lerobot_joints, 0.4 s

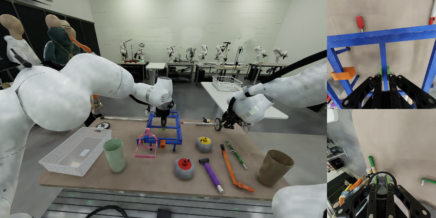R joints -43 16 42 -127 39 163 46, 649 -416 64, 47 31 -82, -87 1 -50, 26. L joints -50 28 16 -93 -6 123 -123, 559 3 74, 5 1 -100, 100 2 5, 15. Camera -102 -27 571, 88 4 -47, 6 -100 1
{"right_j1.pos": -43.1, "right_j2.pos": 15.9, "right_j3.pos": 41.9, "right_j4.pos": -127.2, "right_j5.pos": 38.6, "right_j6.pos": 163.5, "right_j7.pos": 46.2, "right_grip.pos": 31, "left_j1.pos": -50.0, "left_j2.pos": 27.7, "left_j3.pos": 15.9, "left_j4.pos": -93.0, "left_j5.pos": -6.4, "left_j6.pos": 122.9, "left_j7.pos": -122.9, "left_grip.pos": 19}

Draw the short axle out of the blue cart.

{"right_j1.pos": -41.4, "right_j2.pos": 10.0, "right_j3.pos": 30.6, "right_j4.pos": -122.1, "right_j5.pos": 22.3, "right_j6.pos": 142.0, "right_j7.pos": 72.9, "right_grip.pos": 0, "left_j1.pos": -50.0, "left_j2.pos": 27.7, "left_j3.pos": 15.9, "left_j4.pos": -93.0, "left_j5.pos": -6.4, "left_j6.pos": 122.9, "left_j7.pos": -122.9, "left_grip.pos": 0}
